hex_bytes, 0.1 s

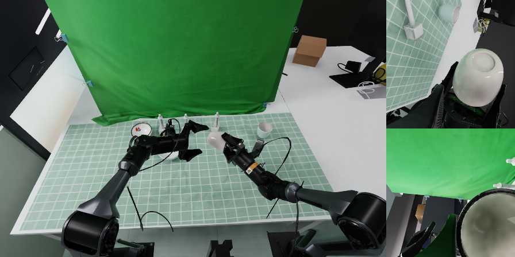R 110 603 425, -62 -6 78, 2 100 9, 75. L 18 575 417, 85 37 38, 22 -90 37, 99. Camera 855, -2 77 63, 100 2 0

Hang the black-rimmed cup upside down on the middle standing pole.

7FB7FD80580A8008015147FE7FB801800800800000
